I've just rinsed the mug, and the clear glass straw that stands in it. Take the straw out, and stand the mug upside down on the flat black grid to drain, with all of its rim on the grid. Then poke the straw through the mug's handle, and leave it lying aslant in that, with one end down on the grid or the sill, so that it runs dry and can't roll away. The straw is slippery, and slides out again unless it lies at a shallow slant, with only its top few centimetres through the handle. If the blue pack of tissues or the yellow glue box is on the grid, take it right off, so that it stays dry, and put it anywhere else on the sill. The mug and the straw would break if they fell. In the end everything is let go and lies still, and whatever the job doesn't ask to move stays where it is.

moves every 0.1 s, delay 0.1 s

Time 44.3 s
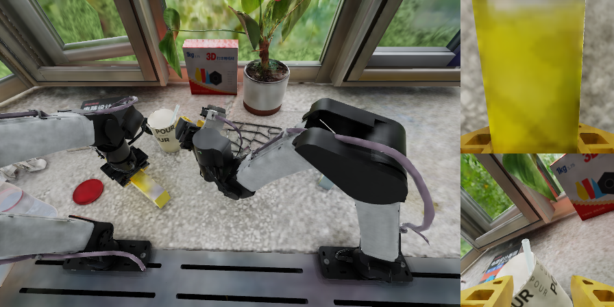C553 R471597355461502592576557531041 L427630328484598513560499580035

R488518504506501493500 L498510492
R490515506507501494500 L498507493
R489515507507501495500 L498507493
R490519506505501493500 L498507493
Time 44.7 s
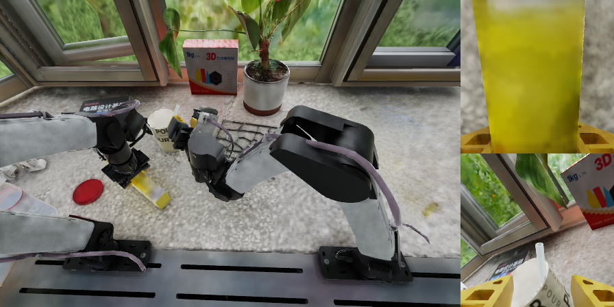C553 R467596357462493592575556535041 L427631328484598513560499580035

R491519505504501493500 L498507493
R492517505505500495500 L498505495
R492516505505500495500 L499502498
R492519504504500494500 L499502497
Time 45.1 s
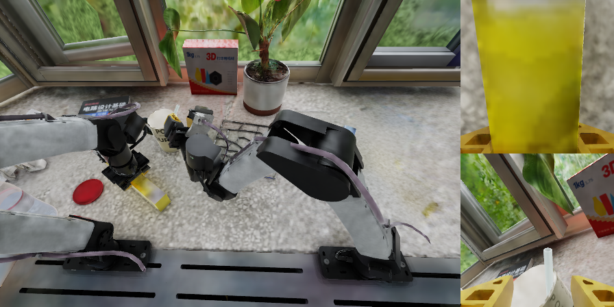C553 R464596358463487592575554538041 L427633327484598512560500580035

R495520503502500494500 L499501497
R497519502501500494500 L499501497
R498519502500499494500 L499502498
R498519502500499494500 L500501498
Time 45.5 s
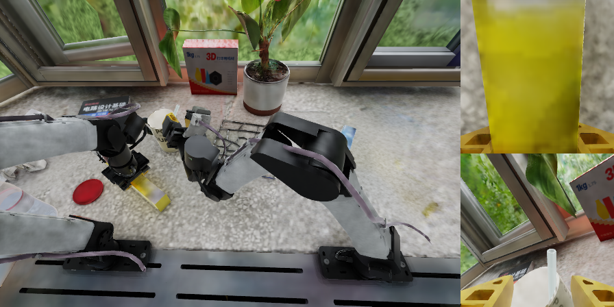C553 R463596359463485592576553539041 L427633327484598512560500580035

R498519501500499495500 L500501498
R499519501500499495500 L499501498
R499517502500500495500 L499501498
R500510501500500497500 L500501498
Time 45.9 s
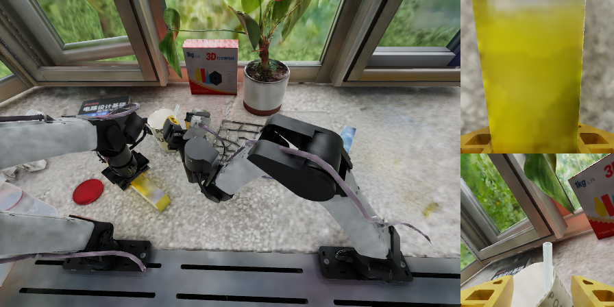C553 R463599359463486592578550538041 L427633327484598513560500580035

R500504501 L500501498
L499501498
L500501498
L500501499
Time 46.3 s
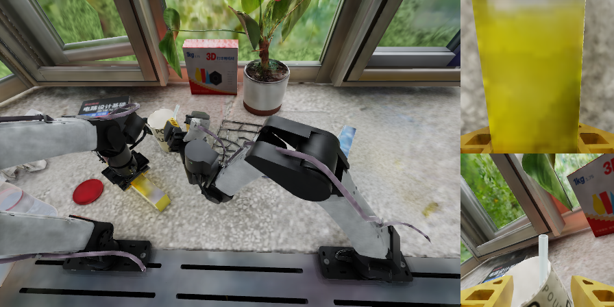C553 R462600359463487592578549539041 L427633327484598513560500580035

hold
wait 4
R494498513500504500494 L500501499499500500529
R489497527500508500494 L500501499499500500529
R488496533499508500495 L501499502501500499516
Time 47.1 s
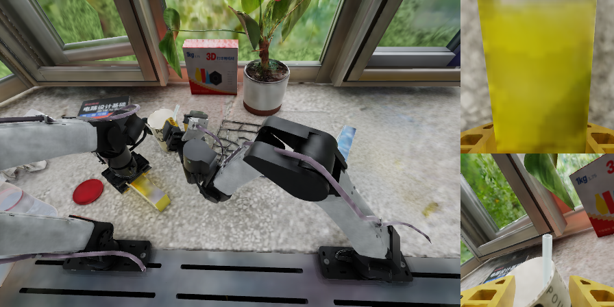C553 R460600360463486592578549539037 L427634325484598511560501580055

R495496535499506499500 L501497506
R501497524500505500493 L501485505
R503498512500503501494 L501476504
R502501503 L502469508503500499500
